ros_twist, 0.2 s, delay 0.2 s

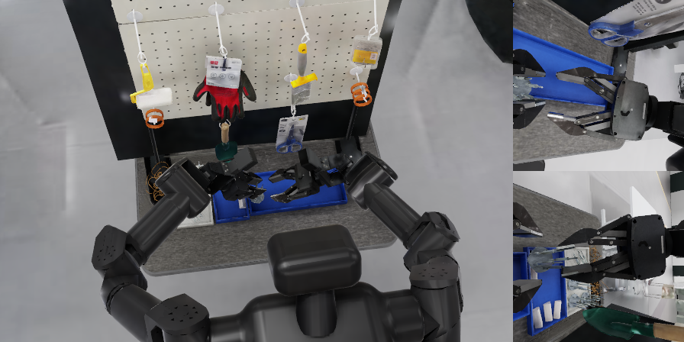R 499 -17 146, 4 88 -47, 100 -5 0, 51. L 502 32 167, 13 -70 -71, -98 -18 0, 27. Camera -262 144 1761, 45 -6 -89, -14 -99 0

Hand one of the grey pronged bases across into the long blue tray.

right_twist: {linear: {x: 0.001, y: 0.090, z: -0.044}, angular: {x: 0.19, y: -0.08, z: 0.02}}
right_gripper: {position: 0.050}
left_twist: {linear: {x: 0.000, y: 0.000, z: 0.000}, angular: {x: 0.00, y: 0.00, z: 0.00}}
left_gripper: {position: 0.000}
